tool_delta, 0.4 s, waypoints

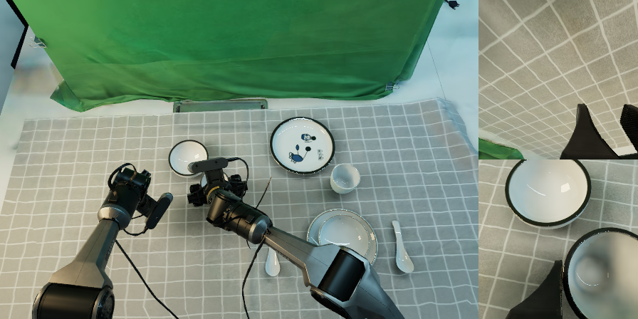R -82 888 360, -16 81 56, 97 3 24, 75. L -297 871 311, -32 93 18, -51 -1 -86, 35. Camera 971, -2 90 44, 100 2 0

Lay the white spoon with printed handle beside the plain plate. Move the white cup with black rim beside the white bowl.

R490505517498500498459 L481506504497501494501
